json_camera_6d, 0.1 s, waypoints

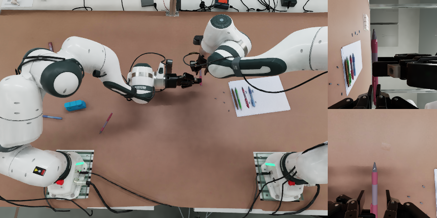R 189 -185 995, -1 32 95, 100 1 1, 40. L 177 -141 989, 100 1 0, 0 -32 -95, 9. Camera 1038, 0 -32 -95
{"right": {"position": [0.189, -0.185, 0.995], "rotation": [0.010, -0.949, 0.316, 1.000, 0.014, 0.010], "gripper": 0.040}, "left": {"position": [0.177, -0.141, 0.989], "rotation": [0.010, -0.947, 0.322, 0.002, -0.322, -0.947], "gripper": 0.009}}

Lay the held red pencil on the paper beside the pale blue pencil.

{"right": {"position": [0.190, -0.185, 0.995], "rotation": [0.017, -0.948, 0.318, 1.000, 0.018, 0.000], "gripper": 0.041}, "left": {"position": [0.177, -0.141, 0.989], "rotation": [0.011, -0.947, 0.322, 0.001, -0.322, -0.947], "gripper": 0.000}}
